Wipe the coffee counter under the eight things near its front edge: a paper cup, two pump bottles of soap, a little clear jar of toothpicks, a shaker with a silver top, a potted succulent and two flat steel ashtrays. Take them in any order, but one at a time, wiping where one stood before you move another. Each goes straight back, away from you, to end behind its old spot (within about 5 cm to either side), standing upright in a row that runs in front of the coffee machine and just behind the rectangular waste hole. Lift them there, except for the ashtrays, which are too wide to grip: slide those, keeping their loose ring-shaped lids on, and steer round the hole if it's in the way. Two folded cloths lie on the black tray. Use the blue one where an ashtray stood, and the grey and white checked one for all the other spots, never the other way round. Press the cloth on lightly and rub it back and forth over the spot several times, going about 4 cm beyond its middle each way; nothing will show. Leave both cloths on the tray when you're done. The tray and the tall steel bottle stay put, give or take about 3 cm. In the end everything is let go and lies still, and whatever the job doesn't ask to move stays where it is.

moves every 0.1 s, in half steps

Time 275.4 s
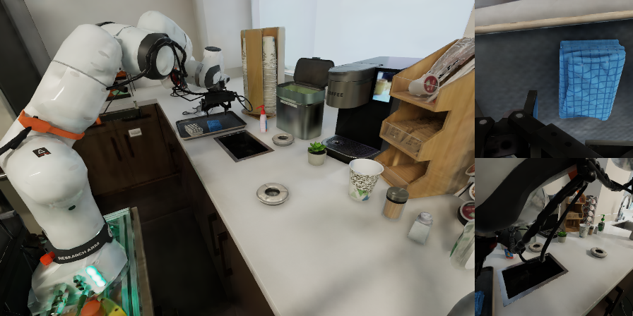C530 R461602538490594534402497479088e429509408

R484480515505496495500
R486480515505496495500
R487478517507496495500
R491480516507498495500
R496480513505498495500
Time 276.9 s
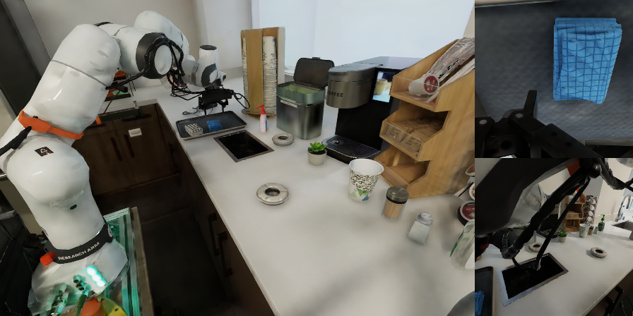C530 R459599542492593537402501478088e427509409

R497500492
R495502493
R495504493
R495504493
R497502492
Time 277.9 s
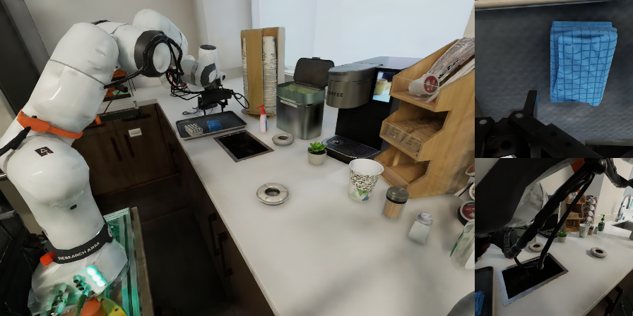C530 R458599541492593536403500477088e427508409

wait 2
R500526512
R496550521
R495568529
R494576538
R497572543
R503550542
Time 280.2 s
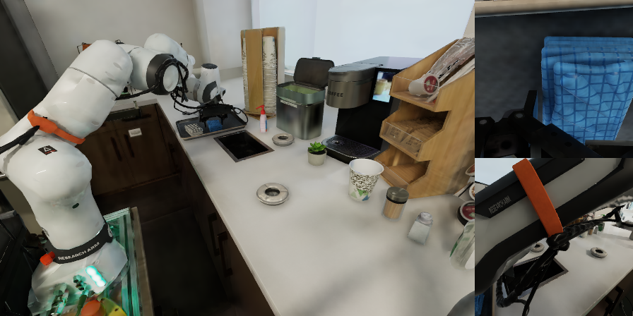C530 R455618547491593535403499476088e427521416

R511498514
R508494509
R503492504
R500494498
R497496494
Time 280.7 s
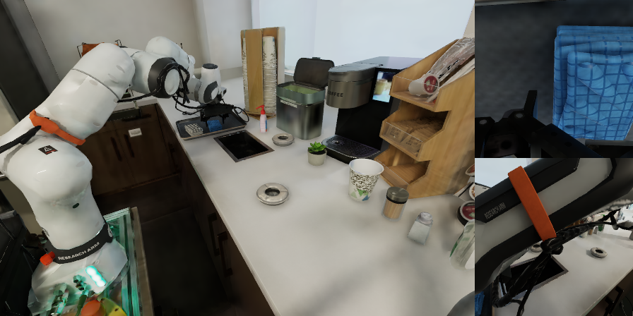C530 R457618549492593537403501477088e428523417

R497500492
R497500492
R497500492
R497500492
R497500492
R497500492
R497500492
R497498492
R499498494
R499496494
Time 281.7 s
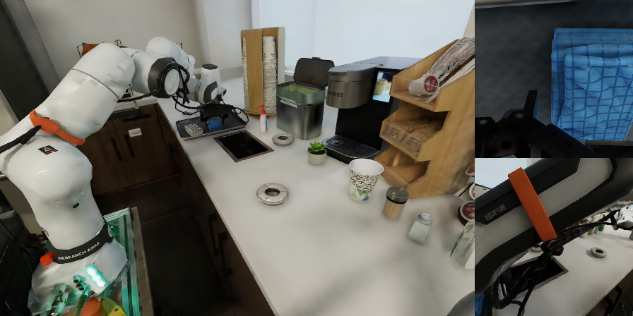C530 R456618549492593536403500477088e428523417

R499496496
R499496496
R501496496
R502498498
hold
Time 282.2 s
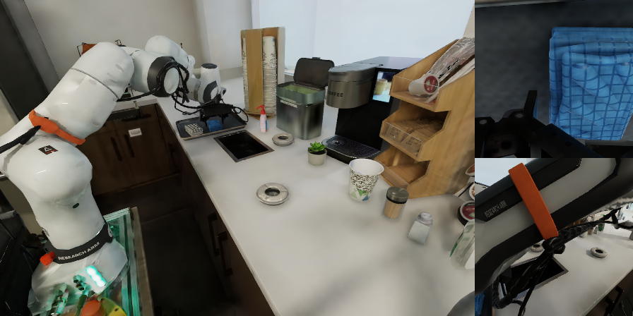C530 R456617549492593536403501477088e427522417

hold
hold
hold
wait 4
R498500500500502502460
R498500500500502502460
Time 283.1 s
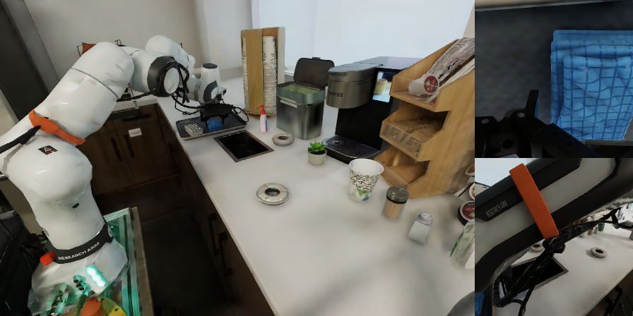C530 R456618548492593536403500478081e428522417

R498500500500500502460
R498500500500500500460
R498500502500500500460
R498500502500500500460
R498500502500500500460
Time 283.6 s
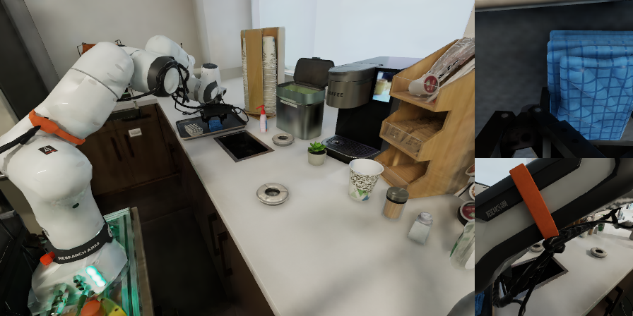C530 R456618548492593536402500478068e427521416

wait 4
R500472498
R499442496
R501432471500498500490
R501432447
R502454418500496502490
R502476398500494502490
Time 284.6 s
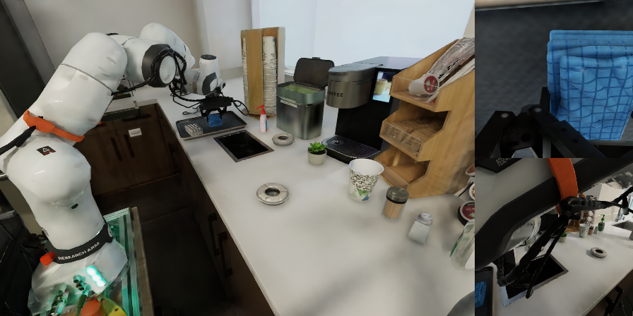C530 R457608543492593535403500478068e428514412

R501490388502492502490
R500496386504490501490
R496496387504490501490
R497494389504490501490
R495490391506492499490
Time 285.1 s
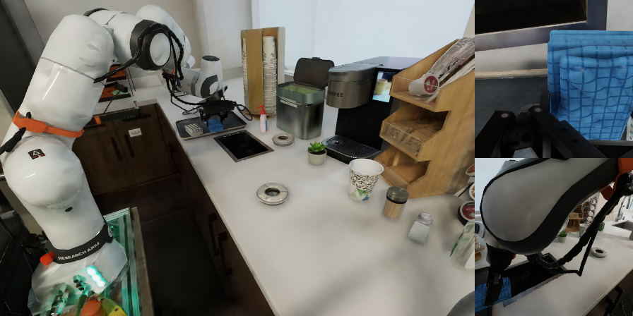C530 R459609525489594533404498474068e430501401

R497488393506492499490
R497488393506492499490
R500486394506492497490
R502486396508492497490
R502486396508492497490
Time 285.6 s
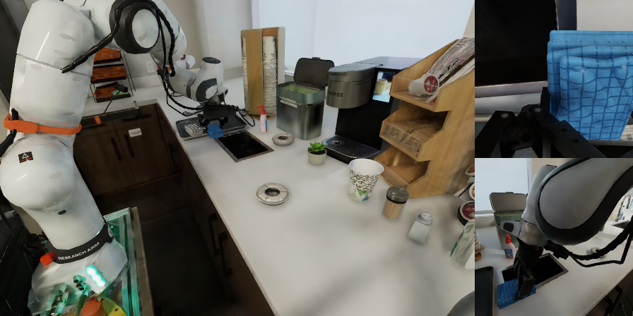C530 R459609506487594533405498470068e429492390

R502488398508492497490
R504488398508492497490
R505486400507492495490
R507486401507492495490
R507486401507494495490
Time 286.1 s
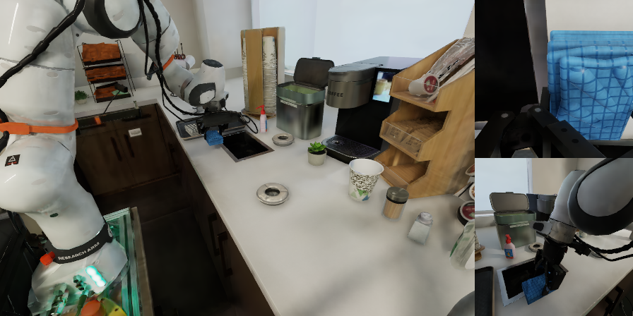C530 R459609488485593533406496466068e425484379

R507484403507494495490
R509486403507494493490
R512486405505492493490
R510494407505492493490
R510502417505492493490
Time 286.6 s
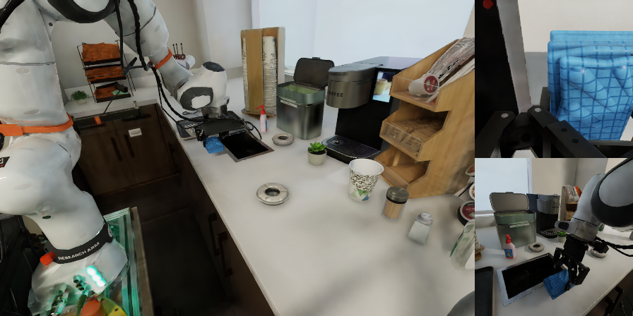C530 R460610470484593533407497463068e419479372

R506502440505494495490
R506512462505496495490
R505518483505496495490
R507524495505498495490
R509518505507498495490
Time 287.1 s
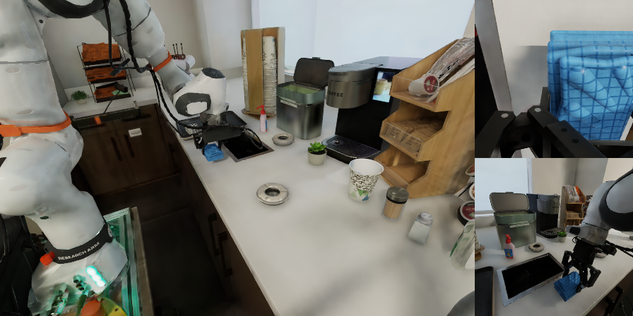C530 R460613461483593532408497462068e417478370

R512520510507498495490
R515520514507498495490
R515520518507498495490
R515522518507498495490
R515522518507498495490
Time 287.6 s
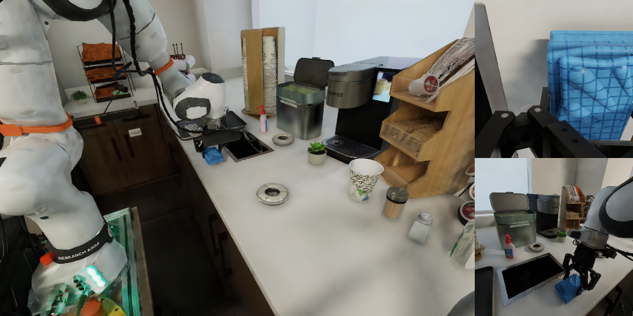C530 R459617461484593532408497462068e419479370

R515524518507498495490
R515518516507498495490
R515514516507498495490
R515508516505498495490
R515504516505498495490
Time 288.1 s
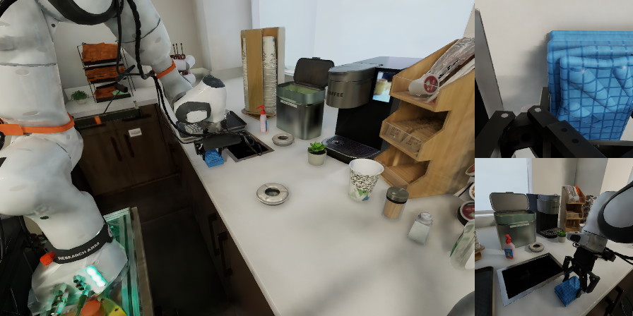C530 R459619461483593532408497462068e422480371

R515502516505498495490
R517502515505498495490
R513502516505498495490
R508502513
R506500511
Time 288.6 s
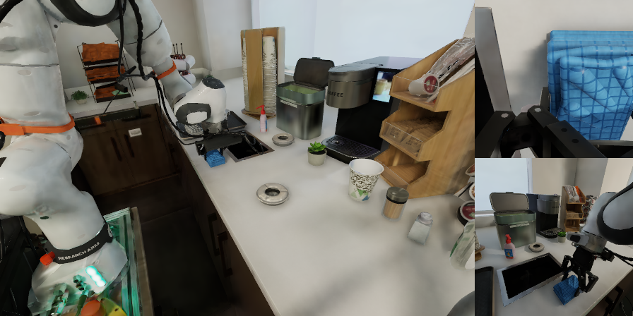C530 R461620462486593534408500461068e423480371

R504498509
R501498508
R501498504
hold
hold
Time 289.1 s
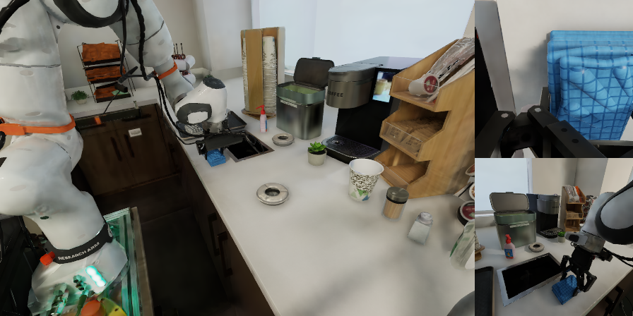C530 R461619463485593535408500461068e424481372

hold
R476506514
R451512531
R447514534
R441512535
R442510529
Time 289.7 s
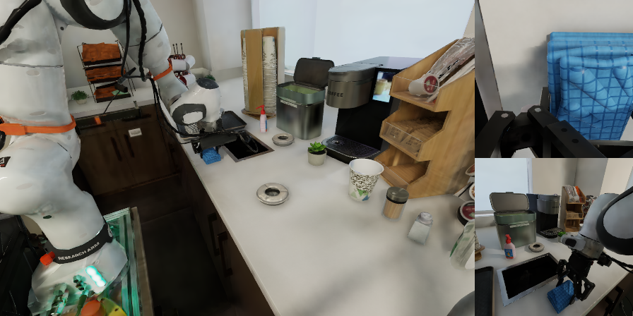C530 R455620469486592535409501459068e423481374

R465508510
R488508492
R525508467
R552508448
R568508437
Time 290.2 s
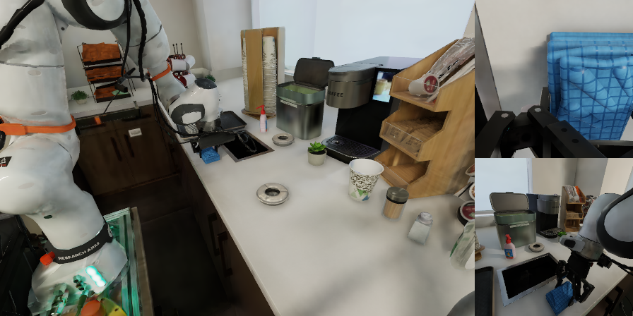C530 R455620470486592536408502461068e423481375

R577508430
R577506428
R571504433
R562504438
R553506444
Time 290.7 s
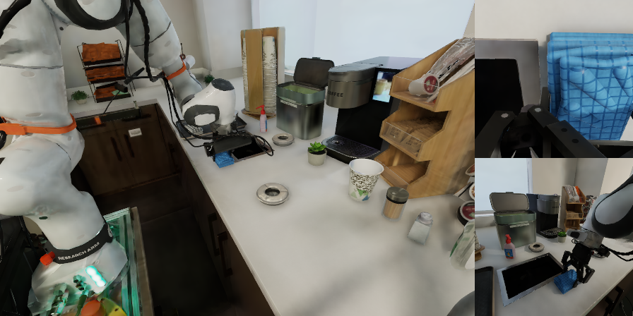C530 R470620460488593536407502462068e426482371

R515506469497496505490
R481508493497496505490
R446508518
R423508536
R410508542
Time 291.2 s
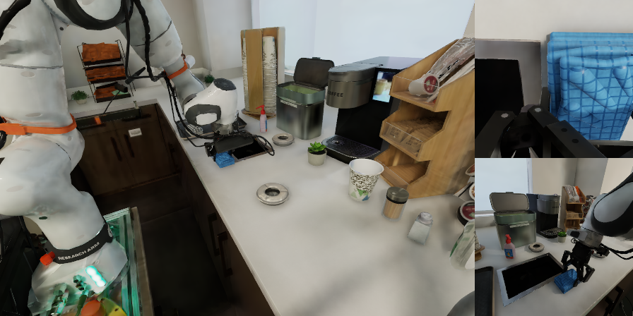C530 R469620461486592536408501460068e426482371

R402510546
R402510544
R409510538
R418510531
R429510525
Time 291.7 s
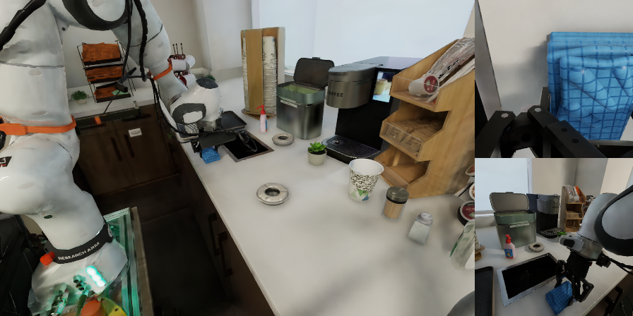C530 R455620470485592535409501459068e423482375

R467510500
R500508480
R537508455
R562508438
R571508431
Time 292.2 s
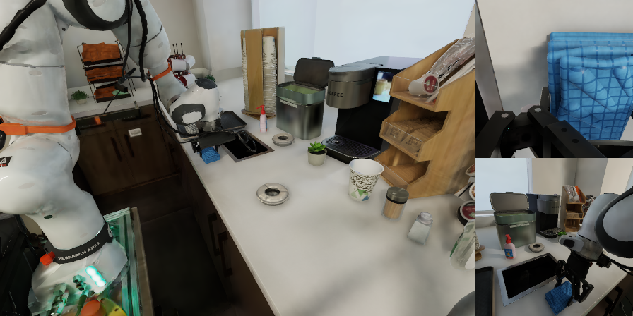C530 R456620469486592536408502461068e424482374

R576508426
R574506426
R569504431
R562504434
R552504440
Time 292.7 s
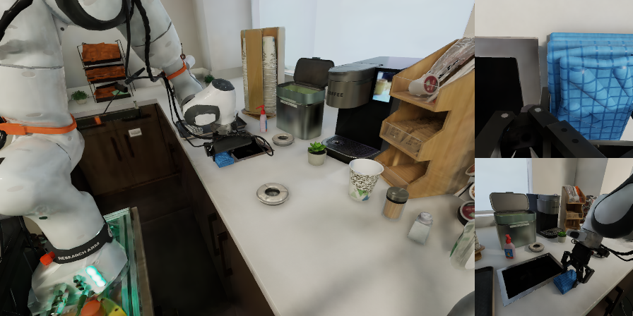C530 R471620459487592536408502462068e427482371

R516506467
R482508489
R448508515
R422508532
R410508540
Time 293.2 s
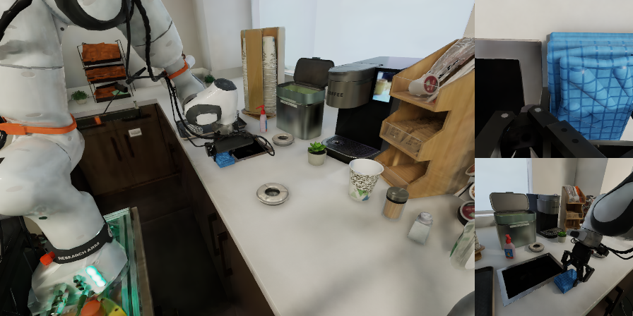C530 R469620461486592536408501460068e426482371

R402510544
R402510542
R409510536
R418510531
R427510525
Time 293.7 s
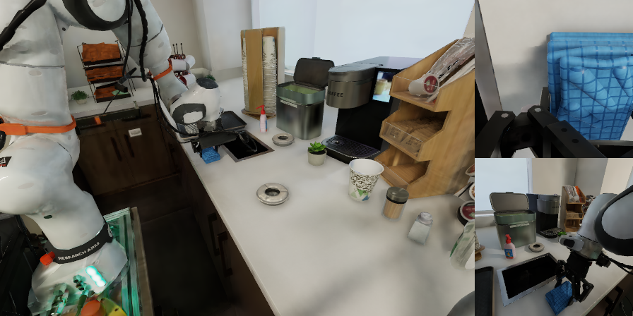C530 R454620471485592536409501459068e424482375

R465510500
R500508478
R539508455
R562508438
R571508431
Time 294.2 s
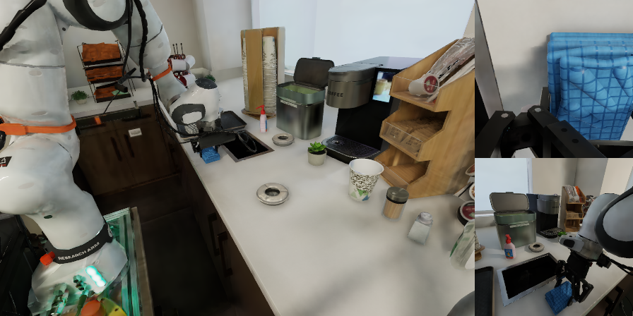C530 R455620470486592536408501461068e424482375

R574508426
R574506426
R571504429
R562504434
R554504440
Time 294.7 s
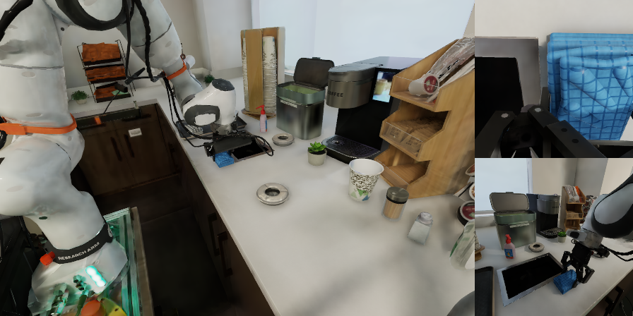C530 R470620460487592536408502462068e427482371

R516506465
R482508489
R448508515
R422508532
R410508540
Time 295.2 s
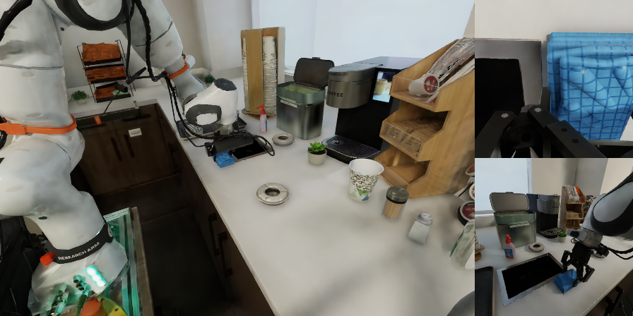C530 R469620461486592536408501460068e427482371

R411508538
R422508528
R438508517
R449508509496504501490
R458508503496504501490
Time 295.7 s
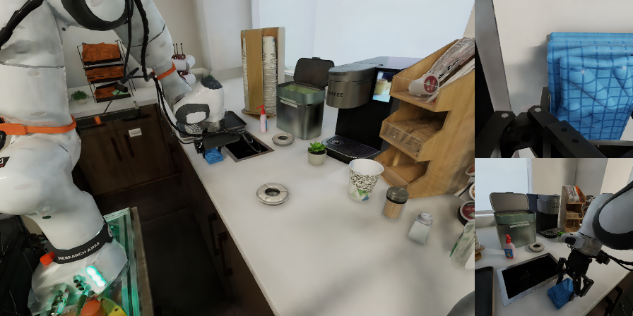C530 R458620468485592536409501459068e424482374

R464508500496504501490
R465508500496504501490
R469506497
R469506497
R469504497
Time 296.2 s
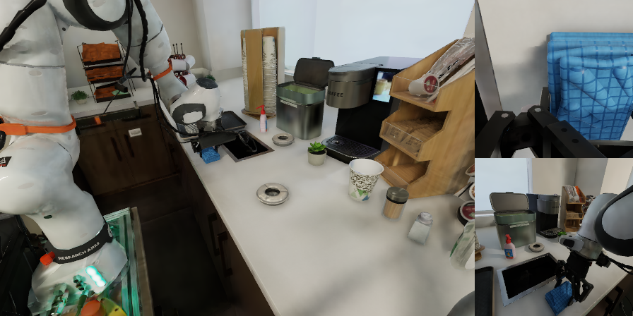C530 R455620470485592536409501459068e424482375

R471502497
R475502494
R480504491
R484504489
R485504486
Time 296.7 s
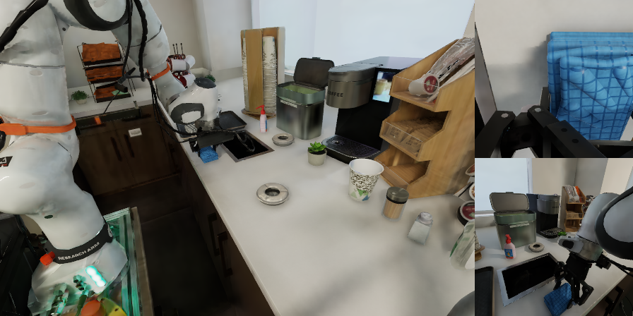C530 R453620471485592536409501459068e423482375

R487504486
R487504486
R487504486
R492502487
R496500487
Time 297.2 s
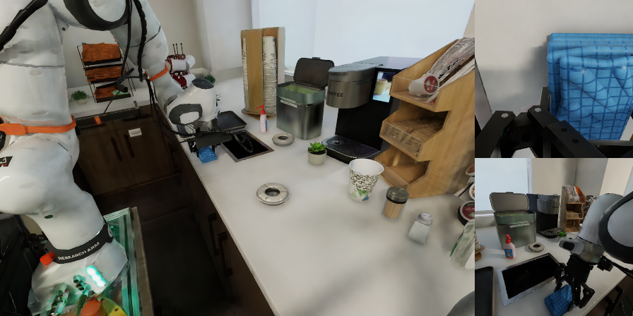C530 R451620471485592535408500461068e423482375

R498500488
R500500490
R503500491
R503500495
R504500497
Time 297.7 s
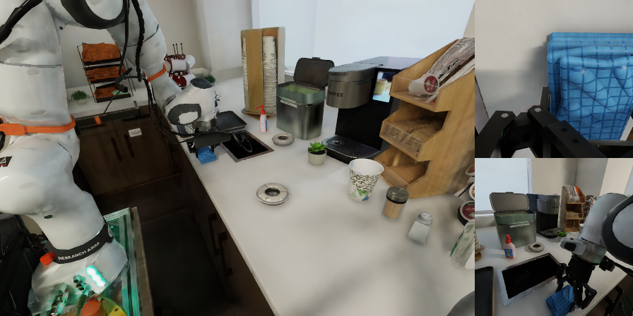C530 R451620470486593534408500461068e422481375

hold
hold
hold
R502500500500500500521
R500500500500500500521
R506474487498502500521
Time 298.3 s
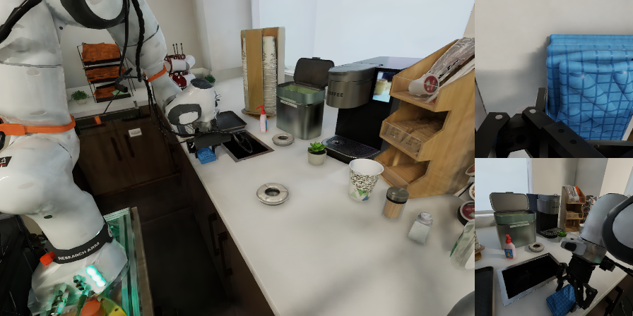C530 R451621469486593534408500461078e421481374

R512448478498504500514
R524432461496514503506
R532426450493522505500
R536438437489534508500
R538454430488542510500
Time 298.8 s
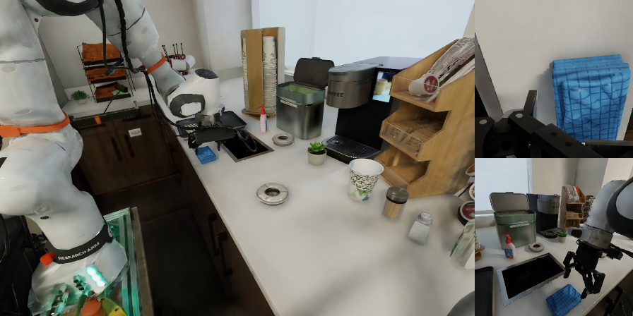C530 R457613460485594530404494471088e414477369

R542466428486546511500
R542474428486548511500
R544476429484548511500
R546476429484546511500
R549476430483544509500
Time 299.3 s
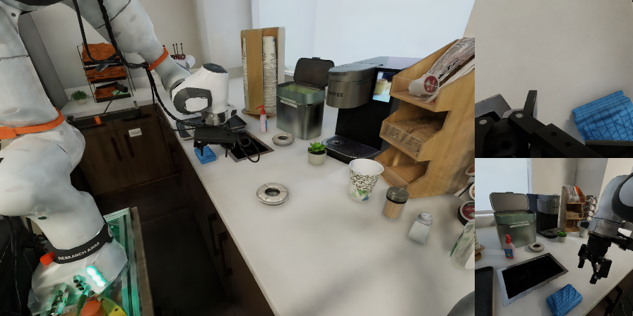C530 R465610444486596523401485502088e408474366

R549476432483544507500
R549478432483544507500
R549478432485544507500
R549476434485544505500
R552476436485544505500
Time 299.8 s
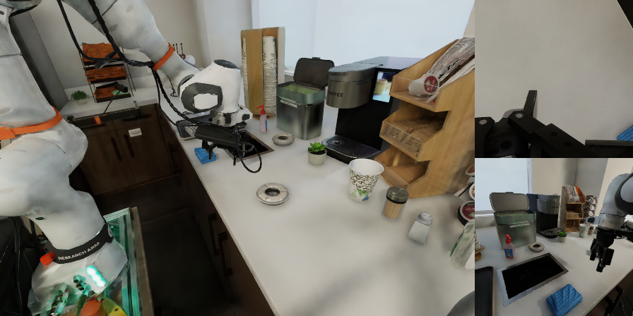C530 R474609428486598515407482531088e407473363

R552476438485544505500
R552474440485544505500
R557474441484544503500
R559474443484544503500
R559474443486544500500
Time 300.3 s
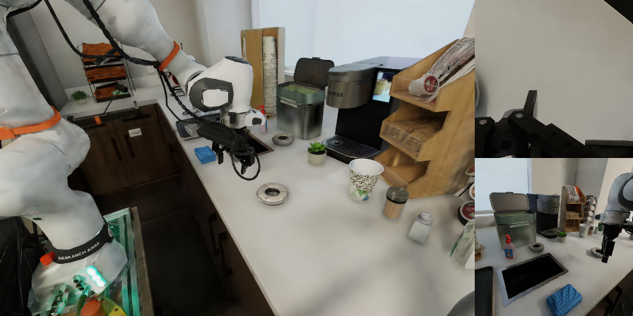C530 R483607411487599507420485558088e407473361

R559474445486544500500
R561474444486546500500
R561476444486546500500
R560476449488542500500
R555480458490538500500
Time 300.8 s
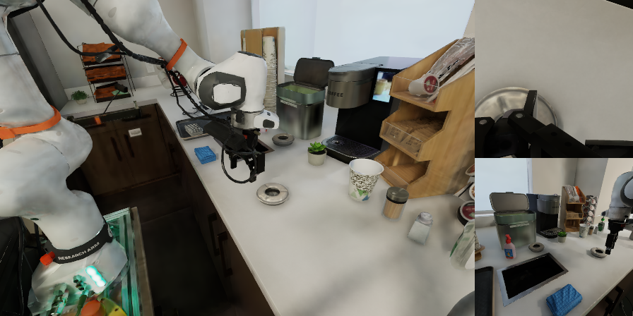C530 R491604398487599500438492578088e408473359

R549484469492532499500
R537490491494522499500
R534492498496518501500
R531494505498514500500
R533494502498514500500
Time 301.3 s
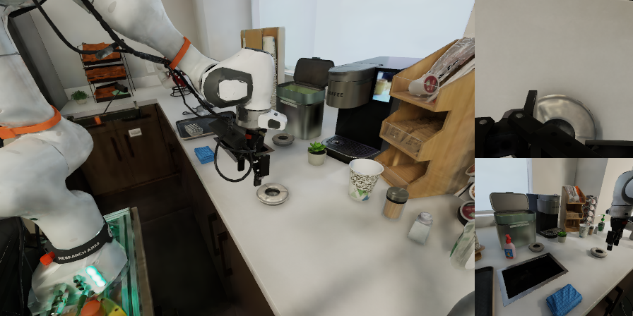C530 R495602389488599495452498588088e408473358

R533496502498512500500
R533496504500510500500
R532498507500510500500
R532498507500510500500
R530498507500510500500
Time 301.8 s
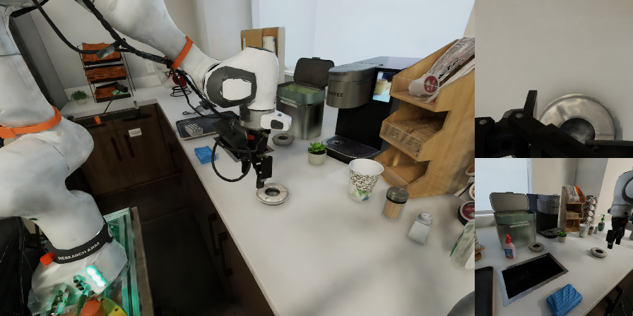C530 R498602386488599494459501591088e409473357

R526498512500506502500
R524498518
R522498521
R522498522
R520498523
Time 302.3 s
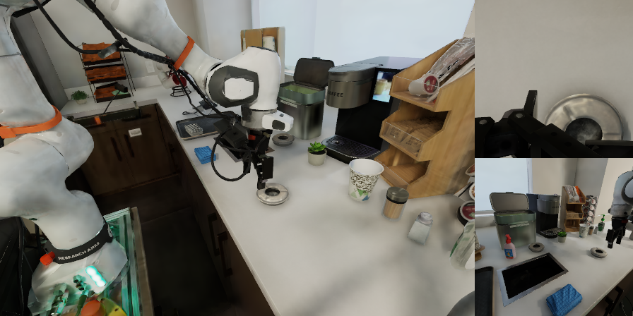C530 R498602385488599493461502592088e410473357

R520498523
R518500521
R511502518
R504502513
R499502508
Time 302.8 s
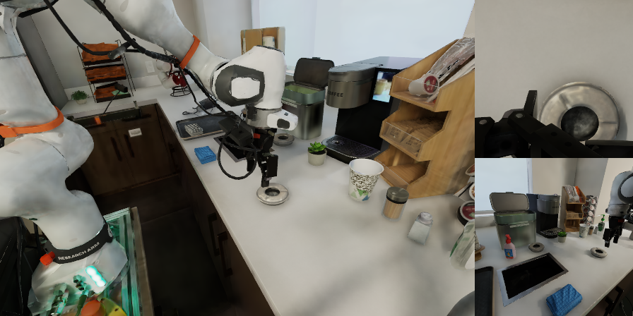C530 R501602387487599494461500592088e413474357

R497498505
R496498501
R497496496
R497496496
R497496496
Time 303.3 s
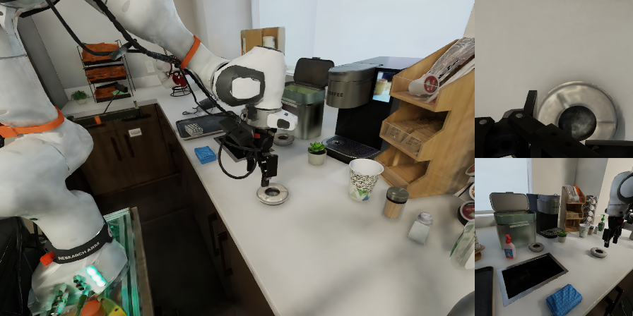C530 R501602388487599494461500592088e413474357

R497496496
R498496498
R498496498
R496496499
R496496499
R496498499
hold
R496502499
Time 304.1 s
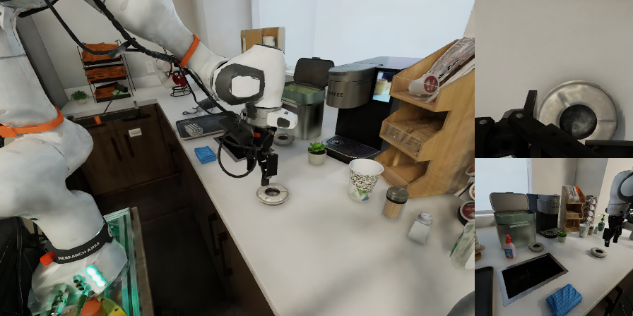C530 R501601388487599494461501592088e413474357

R496504499
R496504499
hold
hold
hold
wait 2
